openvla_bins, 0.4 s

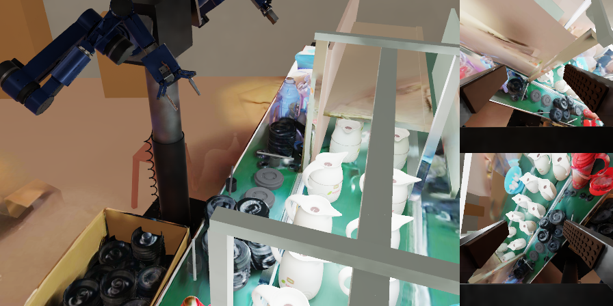R -125 -152 1220, 54 79 28, -84 54 9, 75. L 219 -624 1920, 66 74 12, 0 16 -99, 75. Base. Camera 1283, 0 -83 -56

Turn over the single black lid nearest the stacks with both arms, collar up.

177 177 165 149 179 145 255 118 215 129 127 118 145 255 128 128 129
